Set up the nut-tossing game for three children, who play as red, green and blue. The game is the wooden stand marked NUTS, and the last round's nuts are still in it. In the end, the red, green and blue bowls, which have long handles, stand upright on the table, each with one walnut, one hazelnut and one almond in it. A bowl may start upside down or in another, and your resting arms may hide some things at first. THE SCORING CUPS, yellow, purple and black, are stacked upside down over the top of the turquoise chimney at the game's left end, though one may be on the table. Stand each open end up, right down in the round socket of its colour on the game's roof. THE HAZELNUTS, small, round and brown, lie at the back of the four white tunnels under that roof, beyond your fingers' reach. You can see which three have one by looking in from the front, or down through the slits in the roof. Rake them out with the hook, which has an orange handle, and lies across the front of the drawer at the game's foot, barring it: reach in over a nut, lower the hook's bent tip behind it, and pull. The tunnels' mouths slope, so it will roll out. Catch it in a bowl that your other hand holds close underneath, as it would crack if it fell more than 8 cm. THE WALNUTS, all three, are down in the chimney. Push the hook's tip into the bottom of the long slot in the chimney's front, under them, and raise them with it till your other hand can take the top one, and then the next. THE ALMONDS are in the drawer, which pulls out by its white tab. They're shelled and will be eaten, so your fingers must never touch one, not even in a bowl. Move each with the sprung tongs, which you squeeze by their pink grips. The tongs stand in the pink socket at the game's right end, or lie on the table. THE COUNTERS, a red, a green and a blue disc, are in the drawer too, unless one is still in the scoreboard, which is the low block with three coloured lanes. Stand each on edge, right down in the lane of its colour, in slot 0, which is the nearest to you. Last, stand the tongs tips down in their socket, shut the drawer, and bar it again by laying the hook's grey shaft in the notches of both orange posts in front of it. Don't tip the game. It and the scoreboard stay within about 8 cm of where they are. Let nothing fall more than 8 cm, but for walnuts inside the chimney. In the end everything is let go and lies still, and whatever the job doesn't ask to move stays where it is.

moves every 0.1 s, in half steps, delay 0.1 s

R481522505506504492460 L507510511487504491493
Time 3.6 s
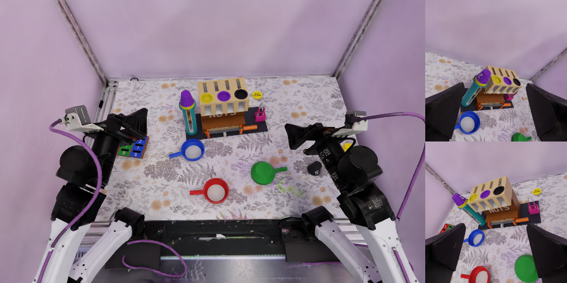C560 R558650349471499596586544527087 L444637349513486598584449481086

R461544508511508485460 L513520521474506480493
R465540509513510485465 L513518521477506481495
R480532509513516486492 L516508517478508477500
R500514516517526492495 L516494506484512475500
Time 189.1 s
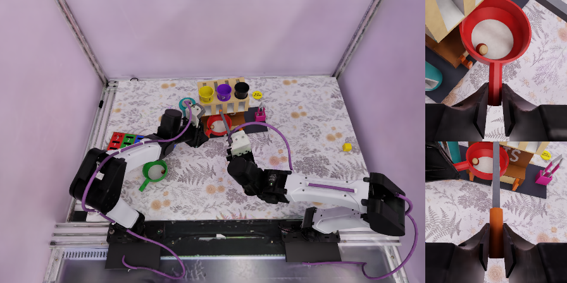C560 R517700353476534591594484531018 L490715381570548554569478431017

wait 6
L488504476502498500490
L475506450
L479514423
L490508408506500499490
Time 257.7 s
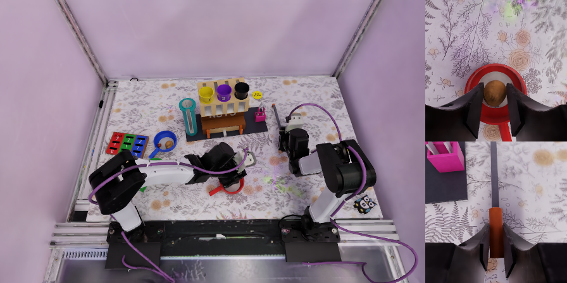C560 R569736392495542590600501505017 L521727344570568523531500405031

R475482531527484508490
R476486529524484506490
R475476525524484506490
R476472518520486505490
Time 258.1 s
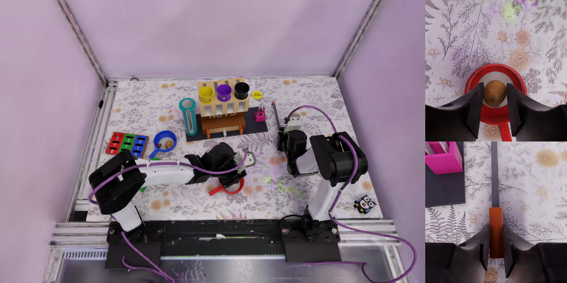C560 R569740394494540592600502505017 L521727344570568523531500405031

R477472516518486506490
R476476512516486504490
R478482512516486504490
R478486510514486505490
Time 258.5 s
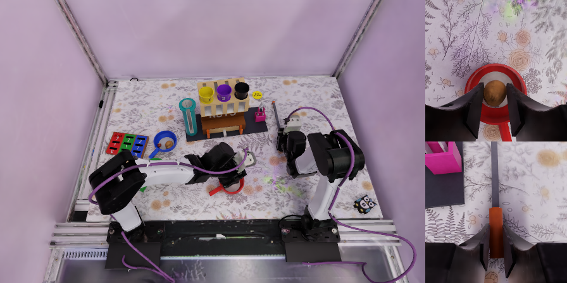C560 R569741395494538592600502505017 L521727344570568523531500405031

R479492507511486503490
R478494503509486504490
R480494501507486502490
R479494499505486503490
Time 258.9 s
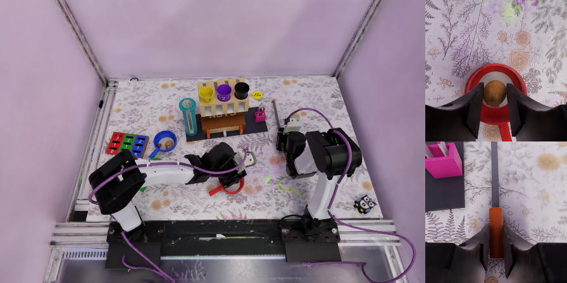C560 R569741396494535593600502505017 L521727344570568523531500405031

R479494499503486503490
R479494499503486503490
R481494497503486503490
R481494498503486503490
R483494498503486503490
R485494498504490501490
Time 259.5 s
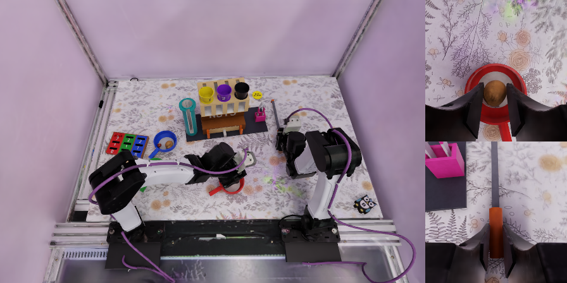C560 R568741396491535593600503508017 L521727344570568523531500405031

R491494498504494501490
R496494499
R500494500
R502494500
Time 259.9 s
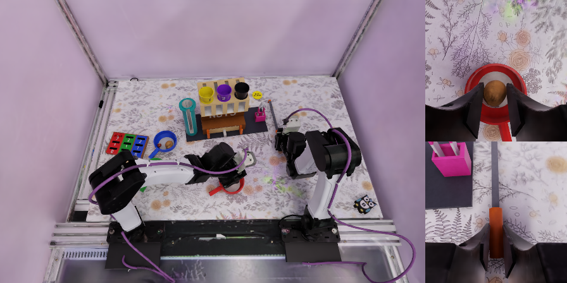C560 R566741396488535593599504511017 L521727344570568523531500405031

R502496501
R502496501
R503496503
R502496501
